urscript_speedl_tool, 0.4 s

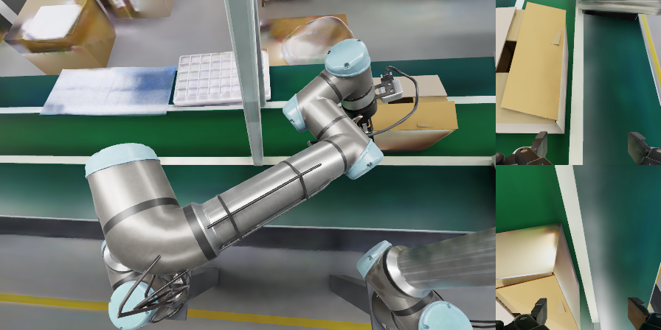R 665 601 322, -59 80 12, -20 -1 -98, 88. L 302 599 345, 46 89 -2, -3 -1 -100, 88. Camera 869, -9 92 38, 100 10 0

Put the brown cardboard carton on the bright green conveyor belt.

halt
